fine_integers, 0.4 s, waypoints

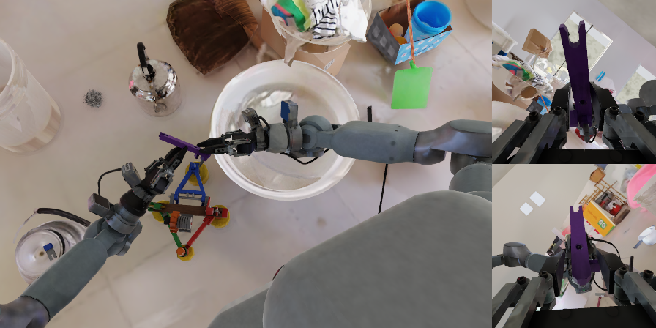R 424 31 414, 23 96 19, 70 -2 -71, 38. L 437 75 428, 31 -89 34, -79 -5 61, 21. Camera 110 68 1198, 28 -14 -95, -44 -90 0
42366,3132,41442,-13788,-3757,-8271,3761,43703,7543,42763,12510,-3441,10433,2100

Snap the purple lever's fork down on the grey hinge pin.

42317,3350,41568,-13690,-3766,-8273,0,43649,7541,42773,12496,-3447,10431,0
